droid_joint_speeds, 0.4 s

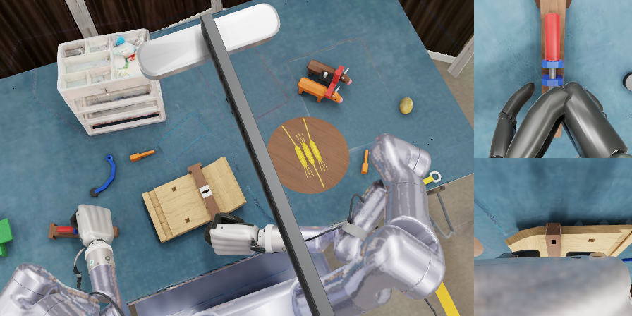R joints 45 -99 -9 -103 -85 58 -108, 255 -2 85, 59 3 -81, -5 100 0, 33, tips -14 96 116, -32 119 142, -31 74 86, -43 74 67, -58 71 57. L joints -48 -98 16 -95 31 89 69, 359 303 25, 6 17 -98, 94 -35 0, 43, tips 23 92 123, 45 124 144, 34 77 77, 47 83 63, 62 81 51. Camera -24 59 1262, 33 -12 -94, -35 -94 0

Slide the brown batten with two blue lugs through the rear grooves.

[0.00, 0.00, 0.00, 0.00, 0.00, 0.00, 0.00, 0.67, 0.000, 0.000, 0.000, 0.000, 0.000, 0.000, 0.000, 0.000, 0.000, 0.000, 0.000, 0.000, 0.000, 0.000, 0.000, 0.02, 0.00, 0.02, 0.04, 0.04, -0.03, -0.05, 0.71, -0.004, 0.007, -0.010, -0.001, -0.017, -0.005, 0.000, 0.000, 0.000, 0.000, 0.000, 0.000, 0.000, 0.000, 0.000]
